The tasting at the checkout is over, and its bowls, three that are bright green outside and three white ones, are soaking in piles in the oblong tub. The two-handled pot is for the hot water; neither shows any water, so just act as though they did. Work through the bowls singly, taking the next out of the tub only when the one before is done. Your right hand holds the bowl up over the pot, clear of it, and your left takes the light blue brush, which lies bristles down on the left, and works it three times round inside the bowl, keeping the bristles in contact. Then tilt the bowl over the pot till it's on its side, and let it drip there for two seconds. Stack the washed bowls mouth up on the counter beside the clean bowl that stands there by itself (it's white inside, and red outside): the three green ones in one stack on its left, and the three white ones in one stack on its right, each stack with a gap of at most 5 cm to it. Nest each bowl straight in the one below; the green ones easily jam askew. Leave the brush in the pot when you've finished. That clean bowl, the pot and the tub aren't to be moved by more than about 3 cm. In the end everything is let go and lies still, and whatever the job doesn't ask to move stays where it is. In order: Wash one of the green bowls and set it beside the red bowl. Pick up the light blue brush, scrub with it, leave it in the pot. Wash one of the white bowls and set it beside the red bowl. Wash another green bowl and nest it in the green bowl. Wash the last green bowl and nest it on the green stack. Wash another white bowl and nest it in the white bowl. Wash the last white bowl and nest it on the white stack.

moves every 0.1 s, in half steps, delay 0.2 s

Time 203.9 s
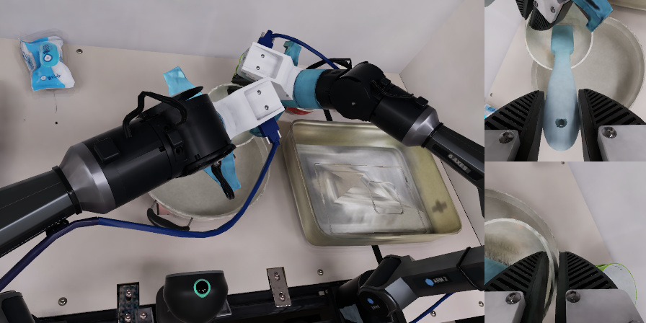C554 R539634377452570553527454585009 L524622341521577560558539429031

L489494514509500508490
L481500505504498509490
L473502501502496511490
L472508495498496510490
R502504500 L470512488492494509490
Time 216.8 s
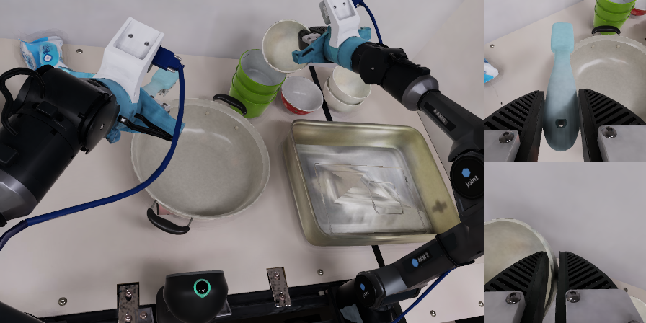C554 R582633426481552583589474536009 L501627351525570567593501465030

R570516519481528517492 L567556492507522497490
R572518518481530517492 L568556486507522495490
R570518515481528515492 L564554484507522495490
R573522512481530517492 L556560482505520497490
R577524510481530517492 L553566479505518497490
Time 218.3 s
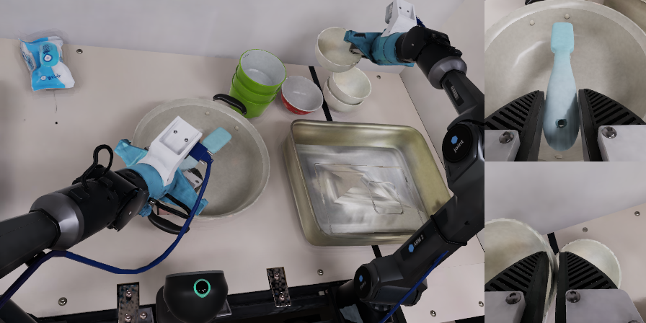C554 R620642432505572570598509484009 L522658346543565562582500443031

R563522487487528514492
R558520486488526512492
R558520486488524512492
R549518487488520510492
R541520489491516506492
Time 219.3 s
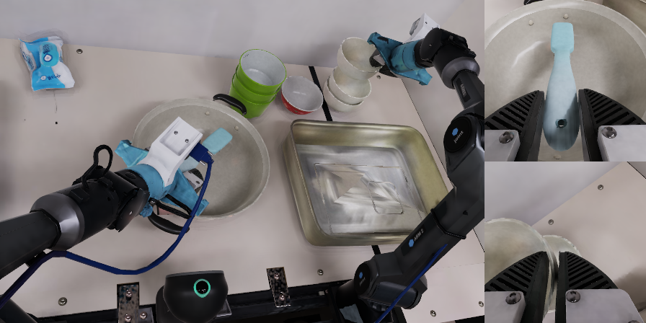C554 R635648430512578561589519459009 L522658345543565562582500443030

R524524490493510503492
R520520492493508503492
R518516491494506501492
R518512493496504501492
R516508493
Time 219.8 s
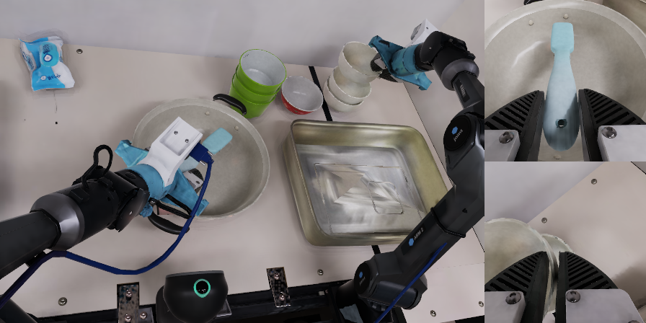C554 R637651429513579560587520455009 L522658345543565562582500443030

R514508492
R512508492
R509508494
R505508495
R503506496
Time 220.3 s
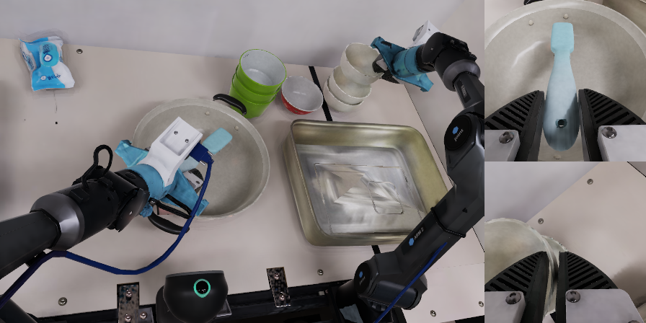C554 R639651429513579559587520454009 L522658345543565562582500443030

R499504496
hold
hold
hold
hold
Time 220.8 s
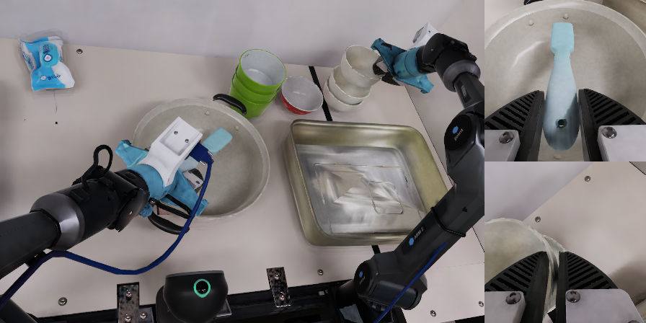C554 R639652429513580558586519454009 L522658345543565562582500443030

R502504500 L500520500
R504508501 L500538500
R504508501 L500536500
R504518501 L500534500
R504524503 L502528502502500500490
R501524504 L502524502
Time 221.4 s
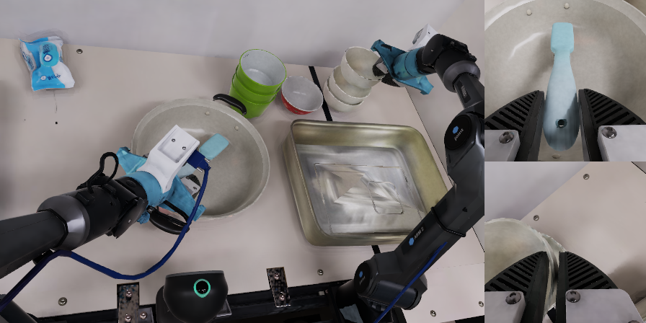C554 R639653428513581557586519453009 L522664345543566562582500443030

R503522507 L497516504
R503518507 L498506502
R502516509
R501518506
R501518506
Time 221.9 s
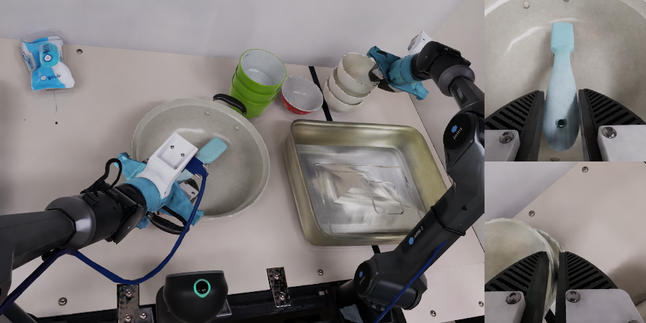C554 R639658428513581557586519453009 L522667345543565563583500444030

R501512506
R501508506 L500500500500500500515
R501506506 L500500500500500500515
R501506506 L500500500500500500513
R501504504
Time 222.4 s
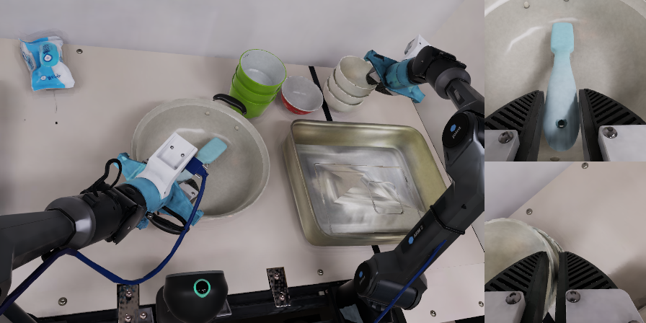C554 R639660428514581557586519453009 L522667345543565563583500444043

R501504504502498498522
R501502504502498500522
R502504502502500500517
R500506500
R500506500
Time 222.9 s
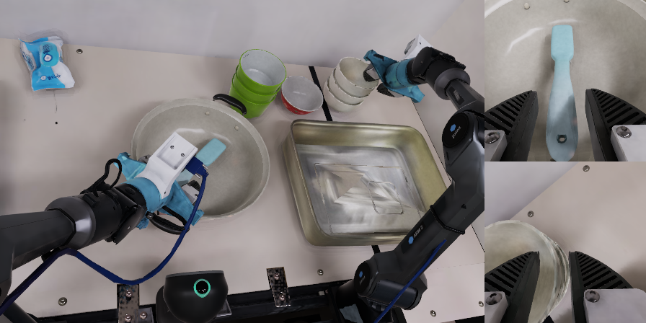C554 R640660429513580559586520454029 L522667346543565563583500444044

R500506498
R501506496
R500506498
R498506498
hold
hold
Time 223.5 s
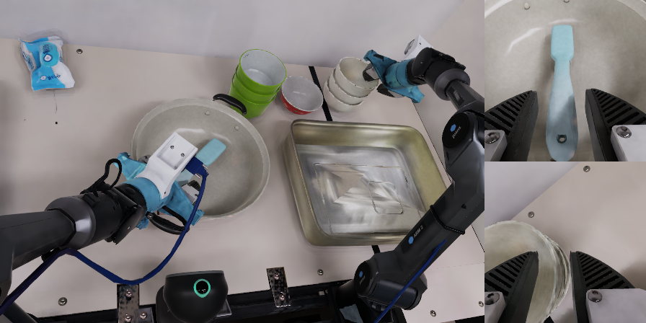C554 R639660429513580559586520454029 L522667346543565563583500444044

hold
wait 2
R504474499 L500476500
R509446496 L502452500500502500500
R507412485500498498500 L502418502
R504384476501496496500 L503392505
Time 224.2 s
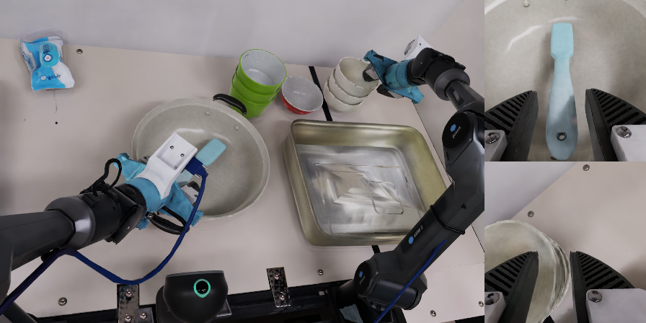C554 R640659429513580558586520453029 L521666345542567561582500443044

R491380450503490493500 L499382508502498498500
R479390427504486491500 L492382511500494502500
R473416416504486489500 L480402519495490503500
R472442413502486490500 L471422523493488505500
R469458415500486490500 L467436524491486506500
